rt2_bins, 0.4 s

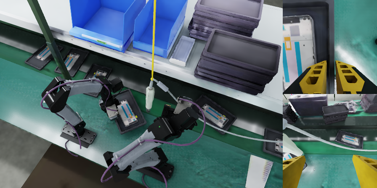R 189 -267 300, 83 4 -55, 3 -100 -2, 93. L 156 83 64, -19 -29 -94, -73 68 -6, 13. Camera -320 -292 1152, 51 22 -83, 40 -92 0

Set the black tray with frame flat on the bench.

0 128 128 128 128 128 128 0 88 123 127 128 128 70 255
